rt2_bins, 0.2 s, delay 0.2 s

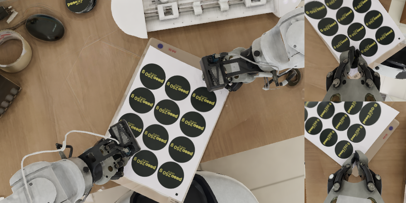R 382 -146 21, 0 67 -74, 100 -1 0, 0. L 274 76 21, 19 -65 -74, -96 -26 -2, 0. Camera 216 34 904, 17 -5 -98, -26 -97 0

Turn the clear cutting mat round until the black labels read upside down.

0 137 135 128 128 128 129 255 125 126 128 129 129 132 255
